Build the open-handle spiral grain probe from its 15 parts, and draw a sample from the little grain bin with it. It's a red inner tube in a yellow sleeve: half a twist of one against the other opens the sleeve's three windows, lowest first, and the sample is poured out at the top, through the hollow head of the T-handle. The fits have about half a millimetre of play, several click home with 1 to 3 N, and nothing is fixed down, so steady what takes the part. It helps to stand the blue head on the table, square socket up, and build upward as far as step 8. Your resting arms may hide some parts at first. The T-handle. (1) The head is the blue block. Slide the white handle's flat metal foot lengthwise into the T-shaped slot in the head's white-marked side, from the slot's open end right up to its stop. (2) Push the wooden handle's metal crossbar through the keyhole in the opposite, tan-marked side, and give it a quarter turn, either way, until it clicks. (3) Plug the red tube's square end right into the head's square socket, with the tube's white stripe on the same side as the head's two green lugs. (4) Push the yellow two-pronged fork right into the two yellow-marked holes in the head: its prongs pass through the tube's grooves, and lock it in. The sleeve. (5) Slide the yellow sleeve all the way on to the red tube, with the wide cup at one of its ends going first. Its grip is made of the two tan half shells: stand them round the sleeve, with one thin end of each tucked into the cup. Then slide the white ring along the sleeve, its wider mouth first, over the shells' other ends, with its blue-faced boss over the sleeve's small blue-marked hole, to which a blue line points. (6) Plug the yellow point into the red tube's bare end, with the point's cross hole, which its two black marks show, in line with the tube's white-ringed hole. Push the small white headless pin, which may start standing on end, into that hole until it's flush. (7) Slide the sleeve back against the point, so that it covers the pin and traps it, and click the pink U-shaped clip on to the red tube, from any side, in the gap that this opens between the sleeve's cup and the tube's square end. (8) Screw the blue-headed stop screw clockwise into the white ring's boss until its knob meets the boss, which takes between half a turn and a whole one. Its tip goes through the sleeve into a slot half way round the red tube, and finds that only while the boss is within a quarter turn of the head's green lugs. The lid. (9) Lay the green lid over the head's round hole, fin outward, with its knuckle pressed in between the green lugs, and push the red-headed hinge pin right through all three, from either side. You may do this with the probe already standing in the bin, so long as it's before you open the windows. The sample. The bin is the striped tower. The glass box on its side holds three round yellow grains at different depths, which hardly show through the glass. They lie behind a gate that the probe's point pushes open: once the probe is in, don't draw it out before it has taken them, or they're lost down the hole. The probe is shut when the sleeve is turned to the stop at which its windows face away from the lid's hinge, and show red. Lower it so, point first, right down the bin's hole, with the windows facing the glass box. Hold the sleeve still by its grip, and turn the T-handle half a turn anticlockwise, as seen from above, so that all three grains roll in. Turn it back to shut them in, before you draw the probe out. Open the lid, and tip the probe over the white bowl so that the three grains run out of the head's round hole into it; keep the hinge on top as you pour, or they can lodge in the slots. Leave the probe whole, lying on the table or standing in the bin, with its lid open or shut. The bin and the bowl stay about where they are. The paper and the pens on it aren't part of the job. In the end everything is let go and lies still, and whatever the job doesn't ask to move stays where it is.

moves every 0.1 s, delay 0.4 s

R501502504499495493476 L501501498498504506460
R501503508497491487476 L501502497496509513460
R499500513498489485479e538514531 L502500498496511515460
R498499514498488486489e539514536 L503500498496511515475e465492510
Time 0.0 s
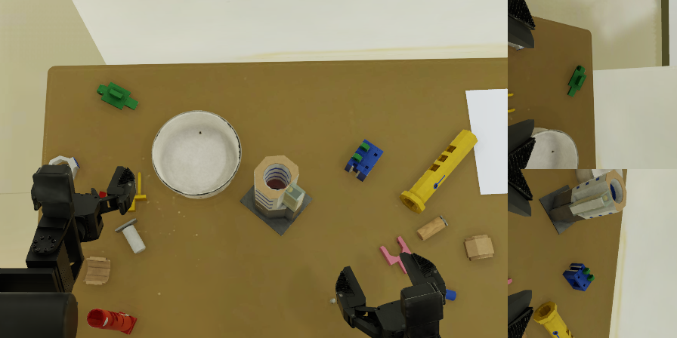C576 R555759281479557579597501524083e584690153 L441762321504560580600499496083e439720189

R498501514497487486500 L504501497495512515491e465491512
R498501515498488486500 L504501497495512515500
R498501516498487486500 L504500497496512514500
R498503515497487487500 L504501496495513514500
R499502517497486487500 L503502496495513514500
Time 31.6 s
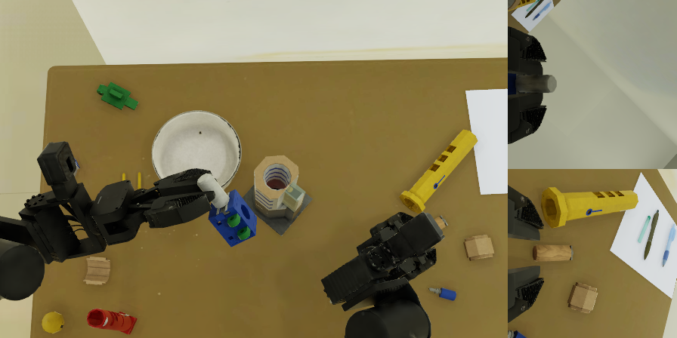C576 R584789293560571537553500415032e580719194 L495717297595474518495432427022e392685229

R504503502e509499507
R502501503
R500502502
R501502501
hold
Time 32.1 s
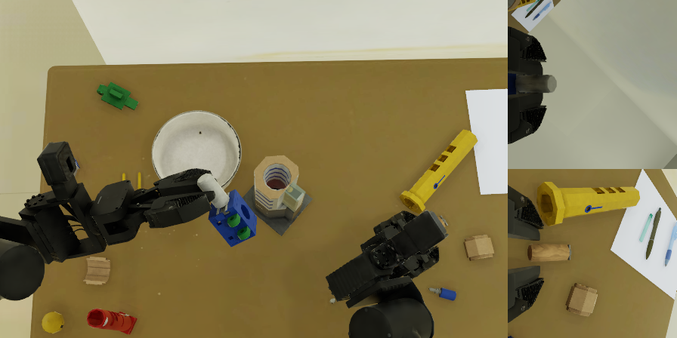C576 R586791294560571537553500415032e582719196 L495717297595474518495432427022e392685229

R501500500500500500469
R500500500500500500469
R500500501500500500479
R500500501500500500480
R500500500500500500480
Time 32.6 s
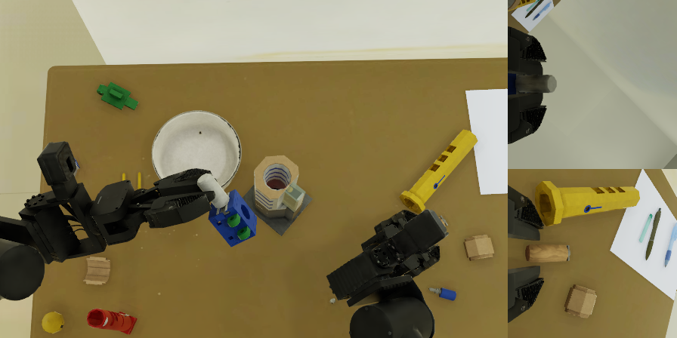C576 R587792294560571537553499415027e583719197 L495717297595474518495432427022e392685229

R500500500500500500480
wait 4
R500486500
R499473500500499501490
R496469501501495504490
R494471499501492506490
R491475497501489508490
R488479496502487510490e521484478
R487481494502485510490e520482477
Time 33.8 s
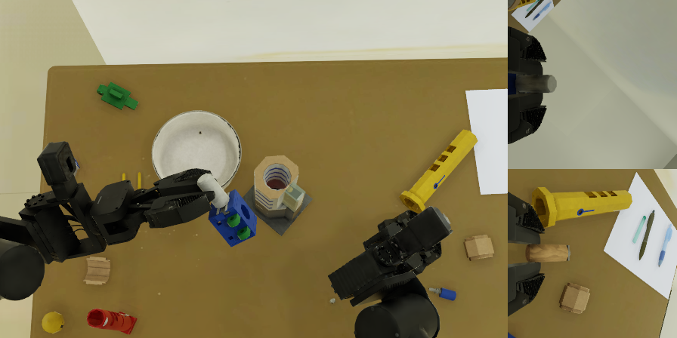C576 R586785294558572538554500416021e586717195 L495717297595474518495432427022e392685229

R486482492501485510490
R487483493502486509490
R485484493503486509490
R484486490503485510490
R484487490503485510490
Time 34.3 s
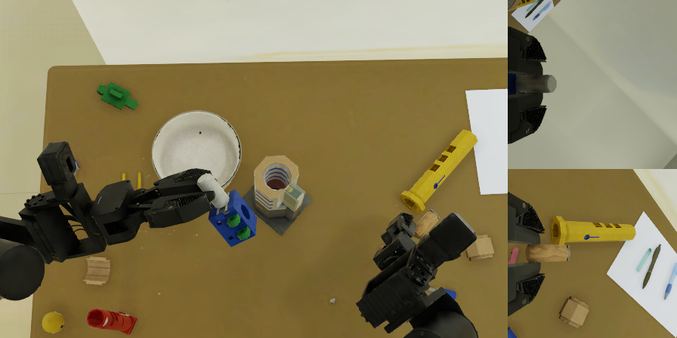C576 R579775292535579550571513430022e598709186 L495717297595474518495432427022e392685229

R484488489503485509490
R483488490503485509490
R482490489503485509490
R482490489504485509490
R482491488504485509490
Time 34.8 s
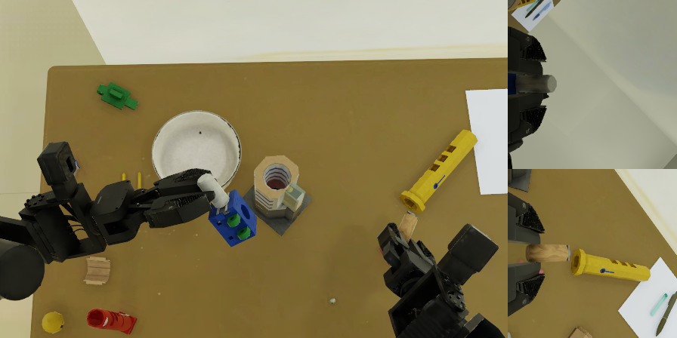C576 R570768289504579561583531453022e612696180 L495717297595474518495432427022e392685229

R482492488505486509490
R481493489505486509490e507486497
R481494488505486509490
R482494490506486509490
R482495489506486509490
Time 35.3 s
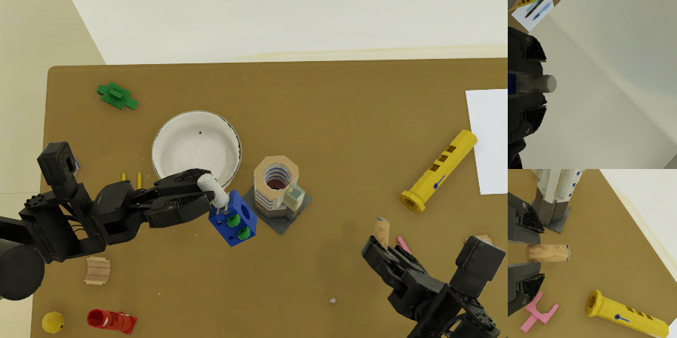C576 R558762284473572564585550481022e621683178 L495717297595474518495432427022e392685229

R481495490506487509490
R480495490506487509490
R479494491507487509490
R480493493507488510490
R479493493507488510490
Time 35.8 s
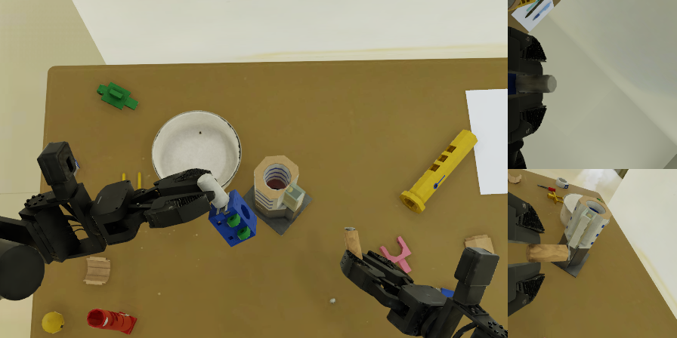C576 R546757279444556561575565509022e624678179 L495717297595474518495432427022e392685229

R479494494508488510490
R479493495508488511490
R479492496508488511490
R479491498508489511490
R479491499508490511490
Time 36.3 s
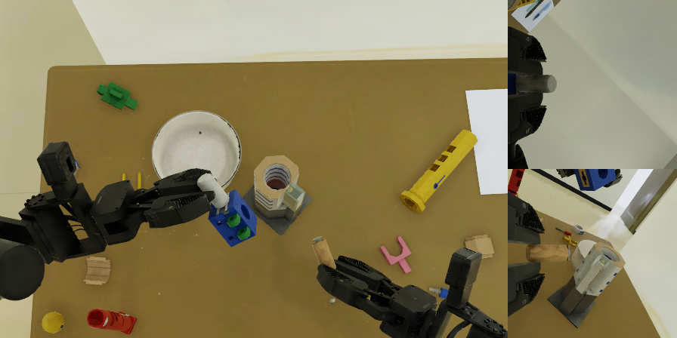C576 R535753275422536551557574536022e625682183 L495717297595474518495432427022e392685229

R479490500509490511490
R480489500509490512490
R480488502509490512490
R480488504509491511490
R482487508507493508490
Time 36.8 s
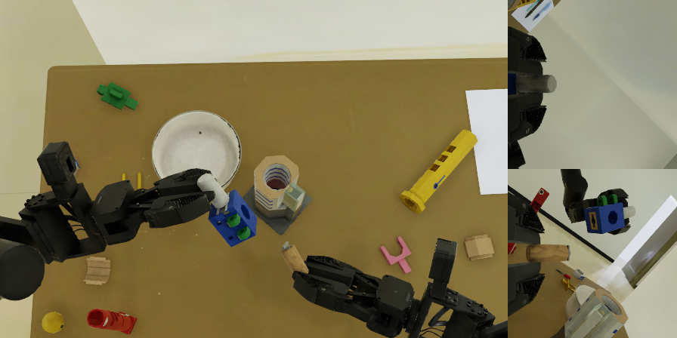C576 R523748272407511536532575558022e620692189 L495717297595474518495432427022e392685229

R484488509504495506490
R488490508502498503490
R492493506
R496495503
R498497501
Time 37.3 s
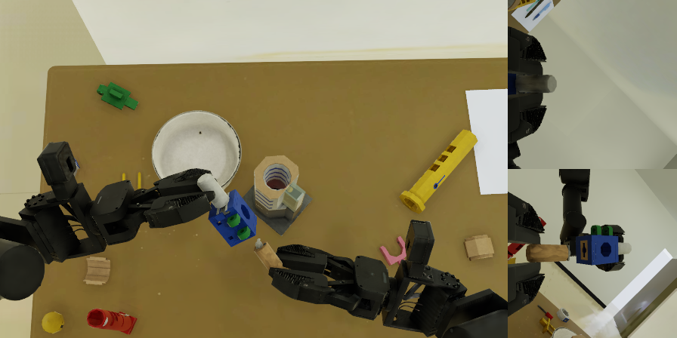C576 R513741274403489521508569572022e613702197 L495717297595474518495432427022e392685229

hold
hold
R498498501500500501490
R497498501
R497498501501500502490
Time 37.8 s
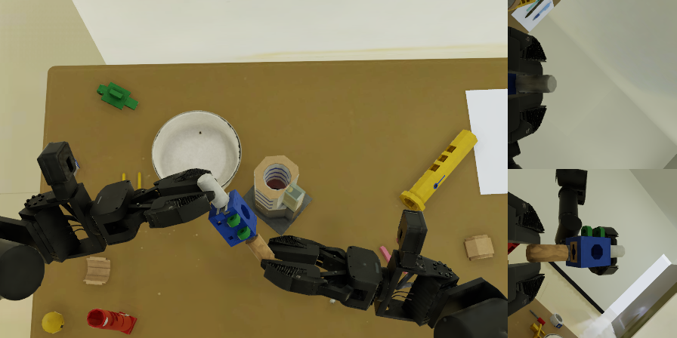C576 R511739276403488520506568573022e612704199 L495717297595474518495432427022e392685229

R498499501
hold
R500500501
hold
hold
hold
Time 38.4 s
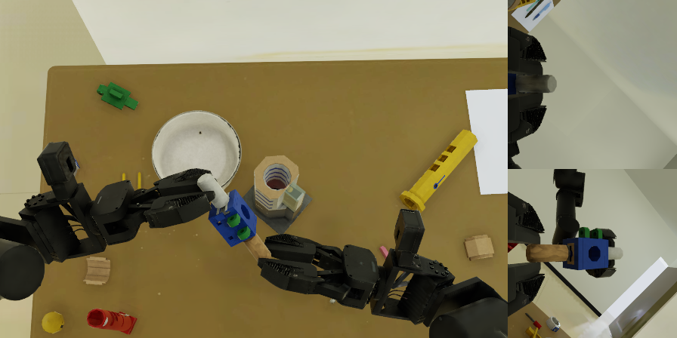C576 R510738277403485520505568573022e611705199 L495717297595474518495432427022e392685229

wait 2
R500500501
R499499502
R498498503
R497496503
R496495504
R496495504
R497495503
R498496502
R499497501
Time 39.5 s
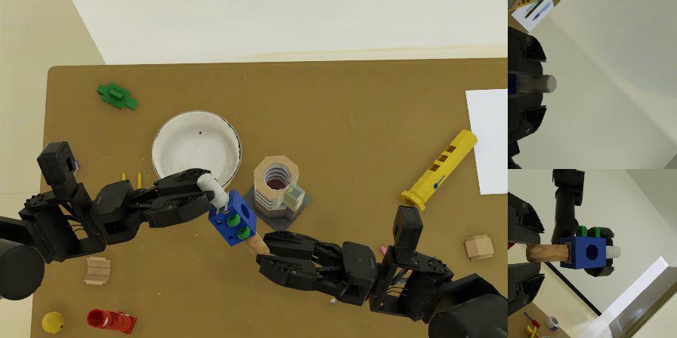C576 R509737278403486520505568573022e610705200 L495717297595474518495432427022e392685229

R499497501
R499497501
R499497501
R500497501
R500497501
R499497501
R499498501504504496490 L501500499496496504490
R499498501508509492490 L501500499491491508490
R500496499509510491490 L501499496490491509490
R500496498509510491490 L501499496490491509490
R500495499510510491490 L502498496490491510490
